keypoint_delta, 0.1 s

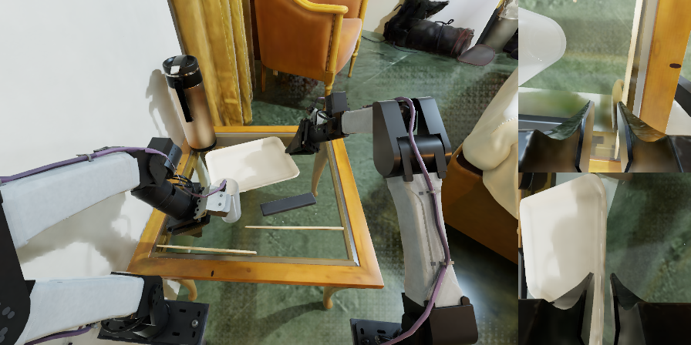R 80 537 609, -73 54 41, 66 72 23, 17. L -168 502 296, 49 87 4, -2 6 -100, 24. Camera 567, -4 73 69, 100 5 0

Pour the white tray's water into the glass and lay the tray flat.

R497508493504508499499502495 L492514489499496476507501485
